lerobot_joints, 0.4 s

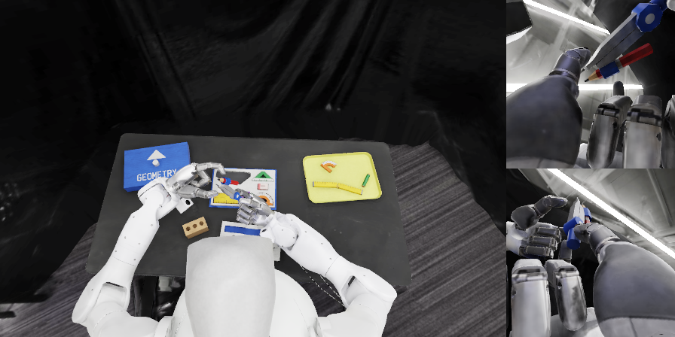R joints 30 -31 32 88 -4 30 10, 394 14 278, -10 53 84, -52 -75 41, 14, tips -41 -85 195, -40 -105 195, -22 -77 99, -3 -78 93, 16 -85 82. L joints 28 -40 63 96 -64 27 26, 413 69 350, -34 -93 11, 94 -32 14, 50, tips -53 63 200, -54 123 199, -28 75 100, -8 77 94, 9 86 86. Camera 78 -28 1154, 43 -1 -90, -1 -100 0
{"right_j1.pos": 30.3, "right_j2.pos": -31.2, "right_j3.pos": 31.5, "right_j4.pos": 88.2, "right_j5.pos": -3.7, "right_j6.pos": 29.8, "right_j7.pos": 10.3, "right_grip.pos": 15, "right_thumb_x.pos": -41.3, "right_thumb_y.pos": -85.1, "right_thumb_z.pos": 194.9, "right_index_x.pos": -40.4, "right_index_y.pos": -105.0, "right_index_z.pos": 194.8, "right_middle_x.pos": -22.3, "right_middle_y.pos": -77.1, "right_middle_z.pos": 98.7, "right_ring_x.pos": -2.7, "right_ring_y.pos": -78.1, "right_ring_z.pos": 93.0, "right_little_x.pos": 15.9, "right_little_y.pos": -85.0, "right_little_z.pos": 82.5, "left_j1.pos": 27.8, "left_j2.pos": -39.6, "left_j3.pos": 62.7, "left_j4.pos": 96.1, "left_j5.pos": -63.7, "left_j6.pos": 27.1, "left_j7.pos": 26.1, "left_grip.pos": 52, "left_thumb_x.pos": -53.4, "left_thumb_y.pos": 63.3, "left_thumb_z.pos": 199.8, "left_index_x.pos": -53.6, "left_index_y.pos": 122.7, "left_index_z.pos": 198.8, "left_middle_x.pos": -27.6, "left_middle_y.pos": 74.9, "left_middle_z.pos": 99.9, "left_ring_x.pos": -7.9, "left_ring_y.pos": 76.9, "left_ring_z.pos": 94.0, "left_little_x.pos": 9.4, "left_little_y.pos": 85.9, "left_little_z.pos": 86.2}

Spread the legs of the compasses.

{"right_j1.pos": 30.3, "right_j2.pos": -31.2, "right_j3.pos": 31.5, "right_j4.pos": 88.2, "right_j5.pos": -3.7, "right_j6.pos": 29.8, "right_j7.pos": 10.3, "right_grip.pos": 3, "right_thumb_x.pos": -41.4, "right_thumb_y.pos": -84.9, "right_thumb_z.pos": 195.1, "right_index_x.pos": -40.5, "right_index_y.pos": -105.0, "right_index_z.pos": 194.8, "right_middle_x.pos": -22.3, "right_middle_y.pos": -77.2, "right_middle_z.pos": 98.6, "right_ring_x.pos": -2.7, "right_ring_y.pos": -78.1, "right_ring_z.pos": 93.0, "right_little_x.pos": 15.9, "right_little_y.pos": -85.0, "right_little_z.pos": 82.5, "left_j1.pos": 27.3, "left_j2.pos": -40.4, "left_j3.pos": 66.0, "left_j4.pos": 94.9, "left_j5.pos": -64.5, "left_j6.pos": 31.7, "left_j7.pos": 23.7, "left_grip.pos": 55, "left_thumb_x.pos": -53.2, "left_thumb_y.pos": 63.8, "left_thumb_z.pos": 199.7, "left_index_x.pos": -53.3, "left_index_y.pos": 122.2, "left_index_z.pos": 198.7, "left_middle_x.pos": -27.6, "left_middle_y.pos": 74.9, "left_middle_z.pos": 99.9, "left_ring_x.pos": -7.8, "left_ring_y.pos": 76.8, "left_ring_z.pos": 94.2, "left_little_x.pos": 9.4, "left_little_y.pos": 86.0, "left_little_z.pos": 86.1}
